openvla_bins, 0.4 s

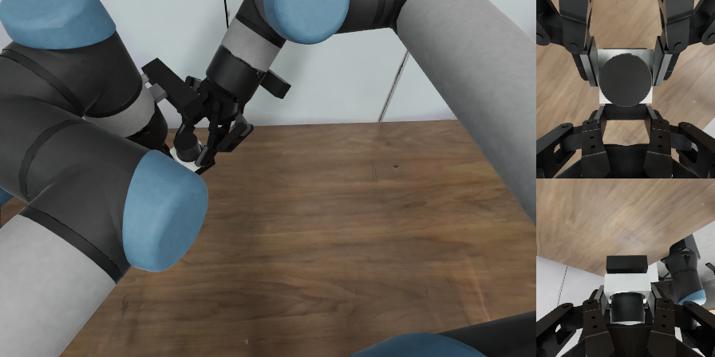R -116 -50 538, -53 77 35, 68 64 -37, 45. L -158 -6 537, 6 46 89, 68 63 -38, 42. Camera 756, 0 -51 -86

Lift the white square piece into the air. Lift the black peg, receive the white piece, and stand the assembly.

128 128 128 128 128 128 174 128 128 128 128 128 128 6
